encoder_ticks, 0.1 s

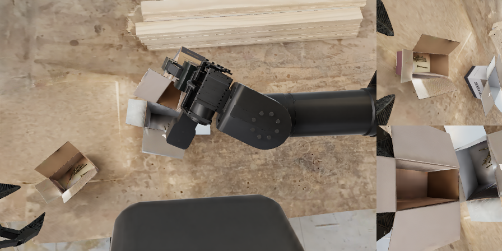R joints -78 -37 98 -125 49 29 75, 469 -20 239, 56 12 -82, 29 90 33, 65. L joints 8 109 -77 -115 45 -40 8, 183 353 112, 50 -49 -71, -70 -72 1, 90. Camera 128 21 939, 28 -6 -96, -3 -100 6
1160,1622,3160,625,2609,2374,2897,65,2142,3286,1172,735,2560,1589,2138,90

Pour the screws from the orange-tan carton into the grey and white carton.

1193,1627,3084,636,2493,2486,2966,58,2142,3286,1172,735,2560,1589,2138,89
